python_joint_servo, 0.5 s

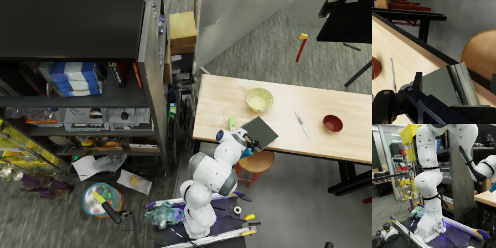R joints -70 0 22 -144 -90 143 37, 293 -451 99, -13 -75 -64, 5 64 -76, 87. Camera -170 107 1564, 44 -9 -89, -17 -98 1
arm.servo_j([-1.215, -0.005, 0.391, -2.510, -1.569, 2.504, 0.653])
arm.gripper.move(0.087)

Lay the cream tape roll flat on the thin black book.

arm.servo_j([-1.223, -0.138, 0.329, -2.640, -1.181, 2.494, 0.495])
